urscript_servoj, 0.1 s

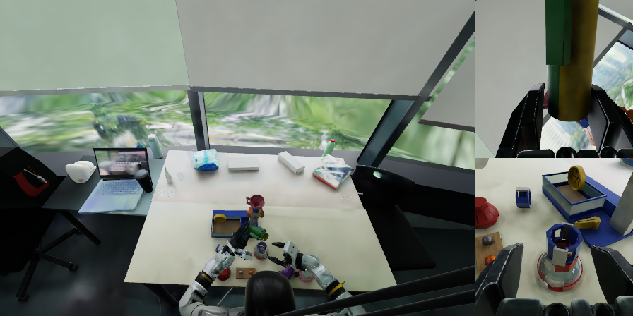R joints -24 -63 32 -11 48 4 36, 281 -63 100, 38 87 -32, 92 -39 4, 54. L joints -26 34 -26 -1 28 -26 23, 326 32 228, 60 -58 55, 7 -65 -75, 29. Camera -73 66 1016, 70 4 -71, 6 -100 0
servoj([-0.4217, -1.0935, 0.5548, -0.1964, 0.8422, 0.0705, 0.6322]) # right
rq_move(87) # right
servoj([-0.4599, 0.5961, -0.4500, -0.0222, 0.4810, -0.4548, 0.3941]) # left
rq_move(164) # left

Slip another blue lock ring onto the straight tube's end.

servoj([-0.4962, -1.0844, 0.5952, -0.1300, 0.8157, 0.1347, 0.6819]) # right
rq_move(83) # right
rq_move(255) # left
